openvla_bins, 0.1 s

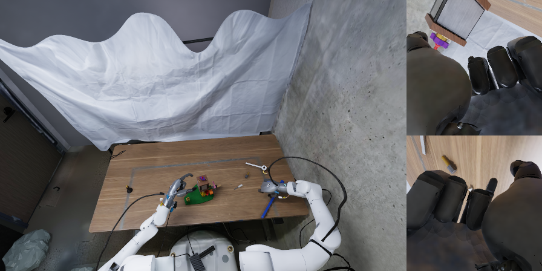R 421 389 1261, 26 38 89, 80 43 -42, 27, tips -69 -147 219, -69 -184 220, -31 -144 124, -10 -148 121, 4 -149 111. L -66 303 1184, 93 -3 36, -28 -71 65, 76, tips -63 119 229, -62 209 230, -23 143 133, -4 147 129, 11 154 118. Camera 1311, -3 -66 -75

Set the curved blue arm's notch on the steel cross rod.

132 129 130 132 129 127 75 128 128 128 128 128 128 128 128 128 128 128 128 128 128 128 128 128 128 128 128 128 211 128 128 128 128 128 128 128 128 128 128 128 128 128 128 128
